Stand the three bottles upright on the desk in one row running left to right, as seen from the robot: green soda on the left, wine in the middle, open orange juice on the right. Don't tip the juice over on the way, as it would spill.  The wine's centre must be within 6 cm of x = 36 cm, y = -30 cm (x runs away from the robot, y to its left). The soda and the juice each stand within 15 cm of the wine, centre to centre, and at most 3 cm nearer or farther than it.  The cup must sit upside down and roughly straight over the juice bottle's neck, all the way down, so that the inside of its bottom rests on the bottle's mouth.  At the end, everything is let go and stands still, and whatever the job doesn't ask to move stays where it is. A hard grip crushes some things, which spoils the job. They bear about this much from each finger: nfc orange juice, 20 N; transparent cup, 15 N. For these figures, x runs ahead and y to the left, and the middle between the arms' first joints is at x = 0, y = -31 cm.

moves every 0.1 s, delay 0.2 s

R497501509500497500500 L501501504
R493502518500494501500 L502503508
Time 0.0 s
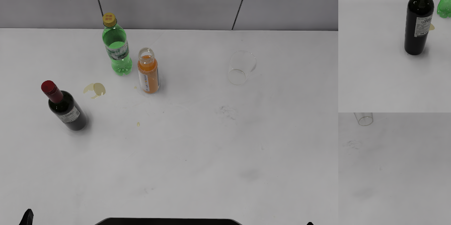C569 R579655253497551586599510498100 L424656258498555584600499503099

R488503531500491501500 L504505513
R483503538501489502500 L505506517501501500500
R481503541501488502500 L506506519
R478503541502488502500 L506507522
R476503541502489501500 L506508524501501500500
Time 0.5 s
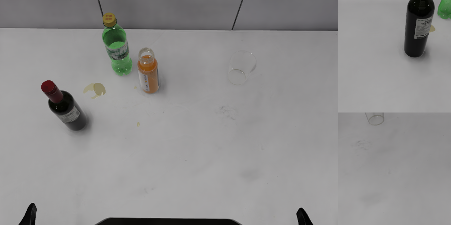C569 R576657262488552585599511507100 L424657262498554584600500503099

R476503540502490501500 L506508525
R482501530502493501500 L504506519
R479501528503493500500 L504506519502501499500
R476503530502493500500 L504507521
R472505535502492500500 L504508524502502499500
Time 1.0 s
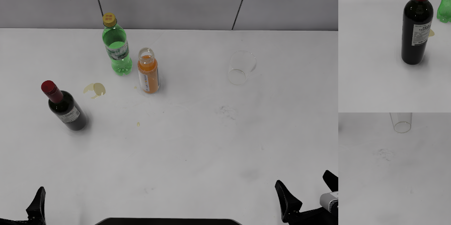C569 R567659276475551582597513521100 L426660270498554584600500502099

R479502527502495500500 L503505518
R478502527503494500500 L503505518
R474502529503494500500 L503507519502501499500
R470502534504493500500 L504509522
R476497527505495501500 L504506517
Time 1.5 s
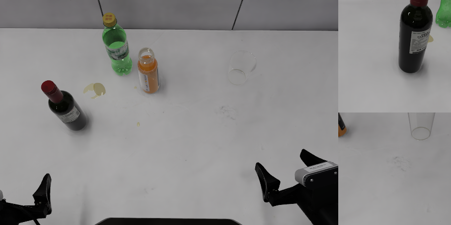C569 R560662286469552580595513529100 L427663276499552585600499501099

R475497527505495501500 L504505516502501499500
R472500528505495500500 L503506517
R467502532505494500500 L503508520502501499500
R475499526505496500500 L503506516
R474499526504496500500 L503505516
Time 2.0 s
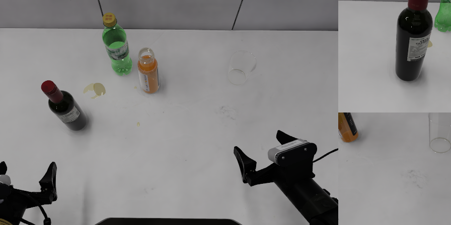C569 R548666297463551577592511537100 L428667284501551586600498500099

R471500528505496500500 L503506516502501499500
R466503531505495500500 L503508518
R474501524505496500500 L503506514
R473501524505497501500 L503506515502501500500
R470502526505496501500 L504507516
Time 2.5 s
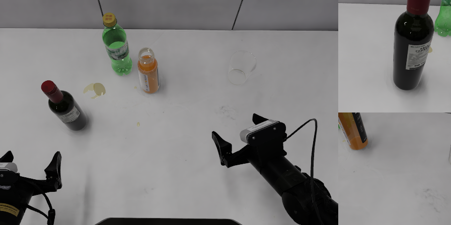C569 R537670307459550576590509543100 L428669290502550587600497499099

R465504530506495500500 L504508519502501500500
R473502524505497501500 L503506514
R472502523505496500500 L504506514502500500500
R469504525505496500500 L505507515502499500500
R465506529506495500500 L506509518
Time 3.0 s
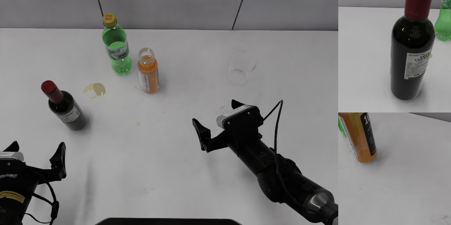C569 R527674316455548576588508547100 L429672296503548588600497498099

R472503522506496500500 L503506514
R472503522506496500500 L504506514502498501500
R469504524506495500500 L506506516503499502500
R464506528507495500500 L506507519503498502500
R472504521506496500500 L504503516503498501500
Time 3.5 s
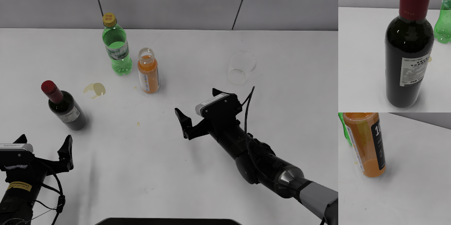C569 R518678324453546575586506551100 L431675301502548588600497499099

R473504520506496500493 L504502515503499501500
R474503519506496500493 L504501513503499501500
R474503519506496500500 L505502513503499501500
R477502516505497500500 L505501511503499500500
R480501514505497500500 L504500510
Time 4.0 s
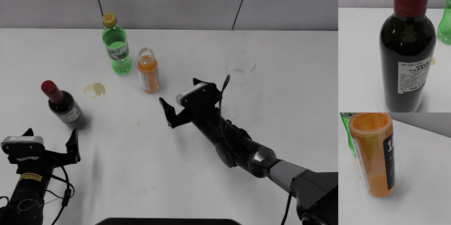C569 R507682333449542575584504554094 L433679306500547588600500501099

R486499510504498500500 L503499507
R488498508504498500500 L503499507
R489497507504498500500 L503499506
R488497508504498501500 L503500506502499499500
R488497508504498501500 L503500506
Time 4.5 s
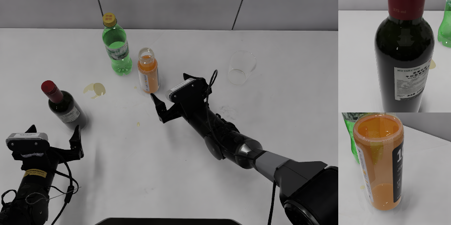C569 R501685338448541575582502557094 L434680309499546589600501501099

R488497507504498501500 L503499506
R488497507503498500500 L503499506
R490497505503498500500 L503499505
R493496504503498500500 L502499505
R495497502 L502499504
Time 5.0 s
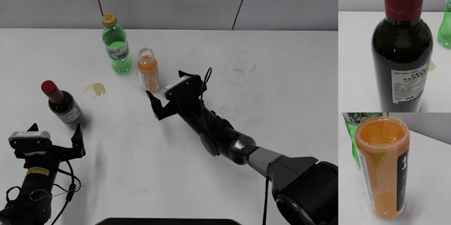C569 R498686340447540575582501558094 L434681310498545589600501502099

R496497501 L501498503
R496496502 L502498503
R496496502 L502498503
R497496502 L501498503
R498497501 L500499501
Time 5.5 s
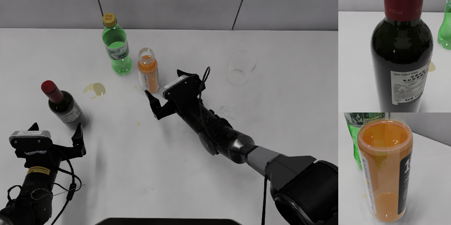C569 R497686341446539575581500558094 L435681311498545589600500502099

R498498500
hold
hold
hold
hold
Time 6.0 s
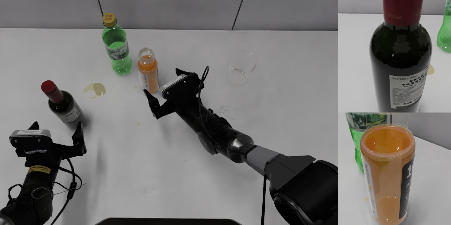C569 R497685341445538575581500559094 L435681311498544590600500502099

hold
R496501505500500500495 L501502506500499501495
R492502509500501501495 L501504512500499501495
R484506518500501500492 L501507524500500501492
R479510524499500500492 L501509533501500501492
R479513526498500500492 L500510535501500500492
R482515524497501499492 L499510533501500500492
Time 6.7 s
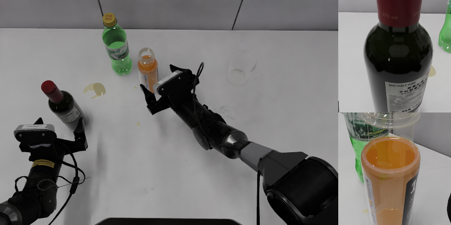C569 R493685344445536575580499559087 L436682314497545589600500503093

R486514519497501499492 L499508526501500500492
R490511514498500499494 L498506520501500500494
R495508507498500499492 L499503512501501500492
R499505503498501500492 L499500506501500500492
R501504501498501500492 L499499503501500500492
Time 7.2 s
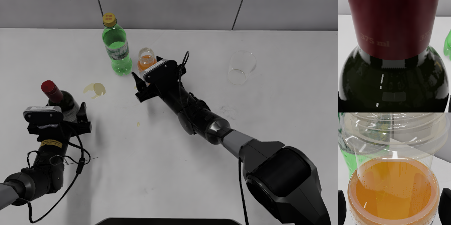C569 R486690354445536576581499559072 L436687326497545589600500503079

R501503500498500500492 L498498502500500500492
R501502500498500500492 L498498501500500500492
R501502500498501500492 L499498501500500500492
R501502500498501500494 L499499500500500500492
L500499500500500500492
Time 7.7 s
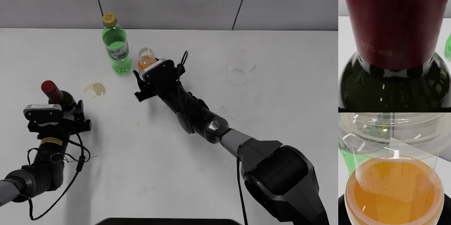C569 R485691355445536575580499559056 L435688328497544590600500503063

L500499500500500500494
L501499500500501500495
L501499500500501500495
R501492499499500499495 L501490500500500500506
R501482499500500499506 L500480500
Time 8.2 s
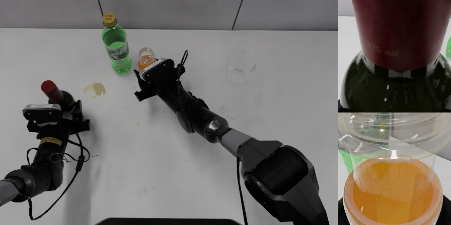C569 R485691355445537575581500559054 L435688328497544590600500503061

R501474499 L500472500
R500465499 L499463503503500500500
R499466501503500502500 L499464507507499501500
R498467503505500503500 L499466511510499501500
R497468505507500504500 L497468514512498501500
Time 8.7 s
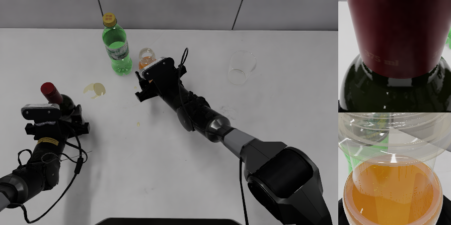C569 R486690353447544573581500559054 L436687324499554584600500502061

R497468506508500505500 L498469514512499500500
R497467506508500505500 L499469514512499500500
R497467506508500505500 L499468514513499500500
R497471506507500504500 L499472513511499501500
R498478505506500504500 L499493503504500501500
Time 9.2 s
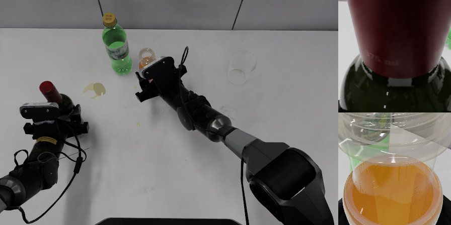C569 R486689353447544572581500559054 L435683325498551586600500503061

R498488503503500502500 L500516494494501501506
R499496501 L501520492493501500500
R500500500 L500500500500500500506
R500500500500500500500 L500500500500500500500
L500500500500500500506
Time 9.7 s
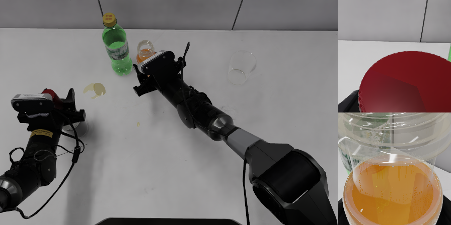C569 R485682355445538575581499559054 L435674329497540592600500503054

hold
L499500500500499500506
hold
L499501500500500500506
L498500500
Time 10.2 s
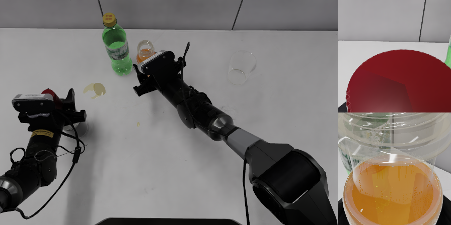C569 R485682355445538575581499559054 L436674329498539592600500503049

hold
L499501500500500500532
L499501500500500500532
L499500500500500500520
hold
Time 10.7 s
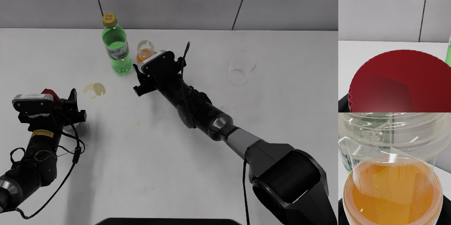C569 R485682355445538575581499559054 L436674329497539592600500503060

hold
hold
hold
L500507493499500499500
L501513487
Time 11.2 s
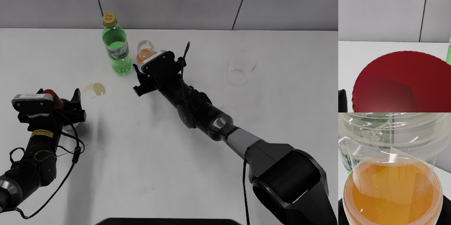C569 R485682355445538575581499559054 L435674330497539592600500503079

L501525483497500499500
L501532484497500500500
L503526489
L504520494498501500500
L504517497
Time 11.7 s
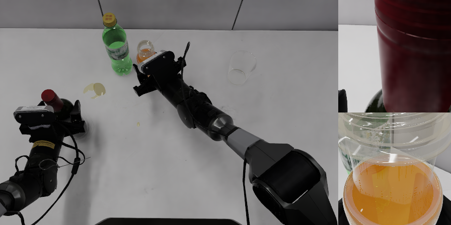C569 R485682355445538575581499559054 L434682324496543590600500504079

L504512498499501500495
L504507499499501500495
L504502500500501500492
L504501500500501500492
L503501500500501500492
